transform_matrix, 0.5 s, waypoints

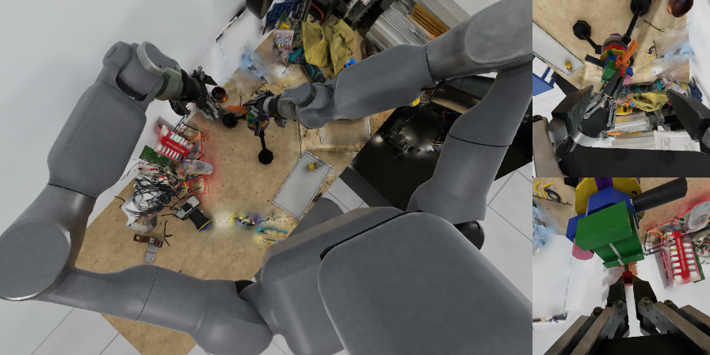R 501 28 246, 50 47 -72, -70 72 -2, 11. L 514 90 336, 1 -44 -90, 100 -4 3, 87. Camera 172 95 1094, 11 -5 -99, -39 -92 0
right matrix: -0.511 -0.696 0.504 0.501 -0.511 0.717 0.473 0.028 -0.691 -0.016 -0.723 0.246; gripper: 0.011
left matrix: 0.050 0.999 0.010 0.514 0.896 -0.040 -0.443 0.090 -0.442 0.031 -0.896 0.336; gripper: 0.087

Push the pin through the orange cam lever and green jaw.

right matrix: -0.511 -0.697 0.503 0.501 -0.513 0.717 0.472 0.027 -0.690 -0.017 -0.724 0.236; gripper: 0.000
left matrix: 0.050 0.999 0.010 0.514 0.896 -0.040 -0.442 0.090 -0.441 0.031 -0.897 0.336; gripper: 0.088
